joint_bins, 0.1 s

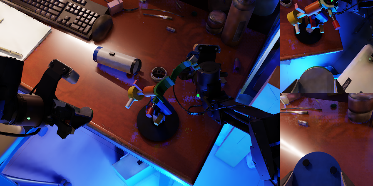R joints 19 124 74 28 12 14, 574 -149 57, 91 9 -39, 4 -99 -15, 56. L joints -12 77 96 -77 36 13, 262 143 305, 26 -65 -71, -62 -68 39, 41. Camera 2 -4 879, 48 4 -88, 2 -100 -3

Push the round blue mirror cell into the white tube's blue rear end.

128 119 114 134 123 140 45 130 129 129 124 125 128 0
